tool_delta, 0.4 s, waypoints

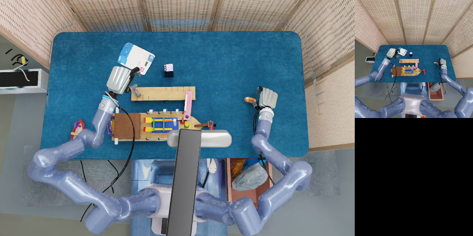R 390 1323 324, -45 87 18, 28 -5 96, 45, tips -35 78 133, -33 143 133, -28 83 92, -42 84 79, -72 98 93. L -169 1091 344, 66 74 15, 28 -43 86, 31, tips 17 80 124, 15 133 127, 15 85 84, 29 85 71, 58 99 87. Camera 1422, 0 99 17, 100 0 0

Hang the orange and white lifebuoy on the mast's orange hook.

R488504504501501499506t500501500i500500500l500500500 L500500500500500500503t500500500i500500500
